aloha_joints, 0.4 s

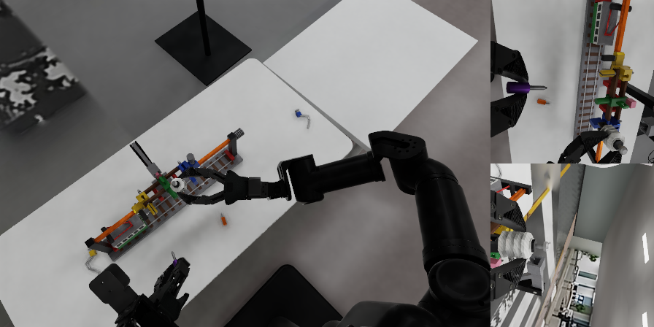R joints 128 -126 -87 -97 -44 -29 -14, 549 -50 282, 71 70 5, 67 -70 23, 35. L joints -68 67 -73 -136 147 18 62, 395 88 294, 43 -37 -82, -15 -93 34, 13. Camera 242 6 1053, 28 -27 -92, -69 -72 0
[-1.190, 1.165, -1.281, -2.382, 2.560, 0.318, 1.085, 0.16, 2.233, -2.192, -1.521, -1.697, -0.770, -0.502, -0.249, 0.42]

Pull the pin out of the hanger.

[-1.190, 1.165, -1.281, -2.382, 2.560, 0.318, 1.085, 0.00, 2.255, -2.316, -1.506, -1.576, -0.901, -0.573, -0.244, 0.00]
